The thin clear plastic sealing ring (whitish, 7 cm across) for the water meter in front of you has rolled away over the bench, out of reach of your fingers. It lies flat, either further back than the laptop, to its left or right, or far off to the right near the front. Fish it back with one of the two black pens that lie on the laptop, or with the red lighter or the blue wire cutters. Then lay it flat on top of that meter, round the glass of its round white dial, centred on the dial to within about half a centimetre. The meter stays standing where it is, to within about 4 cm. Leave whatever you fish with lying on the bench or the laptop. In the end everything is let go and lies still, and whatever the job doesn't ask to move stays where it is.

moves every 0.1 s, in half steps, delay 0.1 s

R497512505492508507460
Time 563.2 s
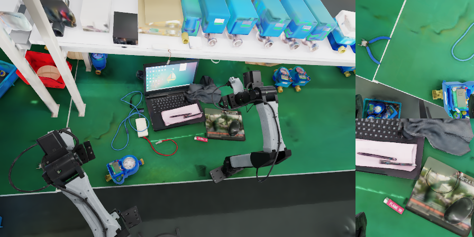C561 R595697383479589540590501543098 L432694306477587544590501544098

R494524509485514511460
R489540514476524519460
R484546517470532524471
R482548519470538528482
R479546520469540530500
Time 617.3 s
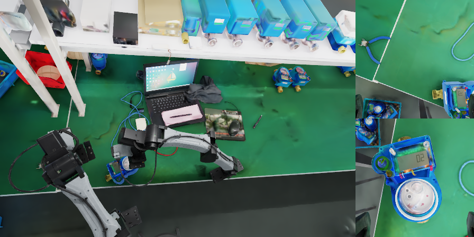C561 R481728314464593489471500596090 L433694306477587544590501544098

R494528501499500494500
R496520499
R498510500
hold
R500496500
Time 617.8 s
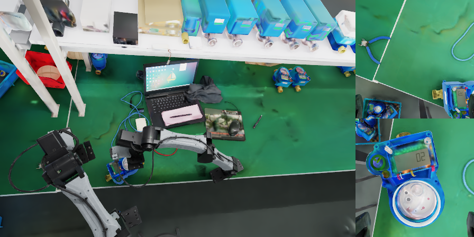C561 R480732314466594489471501596090 L433694306477587544590501544098

R500494500
R500494498
R500496498
hold
hold
hold
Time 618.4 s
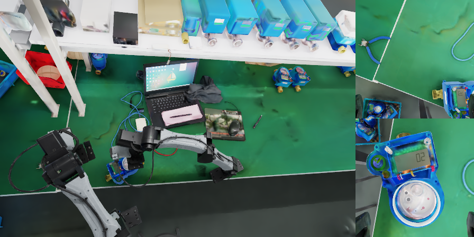C561 R480732314466594489471501596090 L433694306477587544590501544098

hold
hold
hold
hold
hold
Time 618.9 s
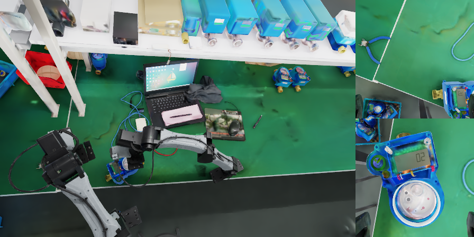C561 R480732314466594489471501596090 L433694306477587544590501544098

hold
hold
hold
hold
hold
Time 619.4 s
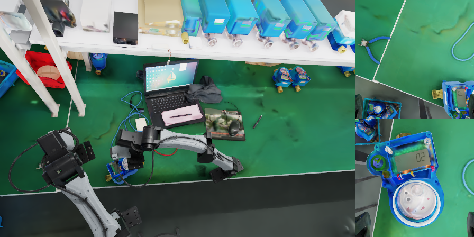C561 R480732314466594489471501596090 L433694306477587544590501544098

done
